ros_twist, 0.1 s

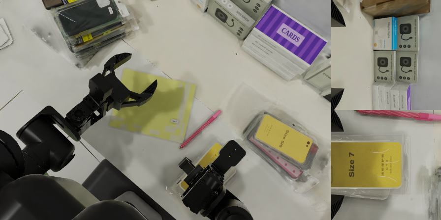R 233 -66 25, 12 0 -99, -4 -100 0, 94. L 364 240 99, 95 -11 -29, -11 -99 1, 94. Camera 194 35 1025, 12 10 -99, 64 -77 0

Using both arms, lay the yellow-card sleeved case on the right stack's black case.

right_twist: {linear: {x: 0.000, y: 0.000, z: 0.000}, angular: {x: 0.04, y: -0.01, z: -0.04}}
right_gripper: {position: 0.066}
left_twist: {linear: {x: 0.000, y: 0.000, z: 0.000}, angular: {x: 0.00, y: 0.00, z: 0.00}}
left_gripper: {position: 0.094}
